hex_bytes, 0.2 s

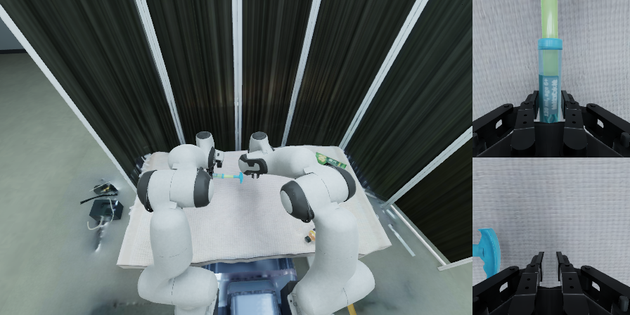R 91 1012 697, 0 100 0, 100 0 2, 17. L -172 1022 716, 0 100 -1, -7 -1 -100, 28. Camera 1116, -2 77 64, 100 2 0

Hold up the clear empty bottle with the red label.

7A09697F58027FA736A018017FF94C800800800FF7
